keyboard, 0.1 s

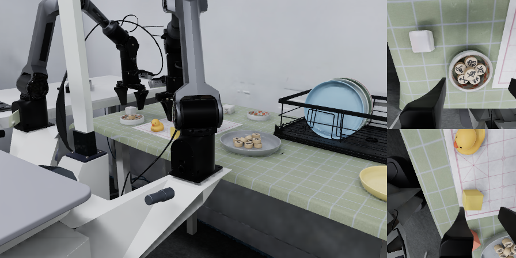R -50 295 1067, 1 100 0, 83 -1 56, 58. L -231 304 1261, 2 100 0, 72 -1 -70, 99. Camera 372, 0 30 95, 100 0 0

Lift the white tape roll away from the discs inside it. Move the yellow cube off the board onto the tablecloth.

R> f2
